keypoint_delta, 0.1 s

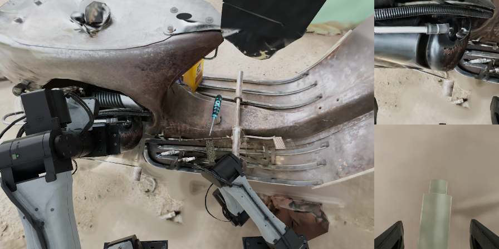R 208 1046 200, 21 79 57, 94 -1 -33, 59. L -234 497 229, -3 86 50, 100 0 7, 98. Camera 1068, -1 88 48, 100 1 0

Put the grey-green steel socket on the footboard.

R499509507511497501496497504 L500500500500499500500499500
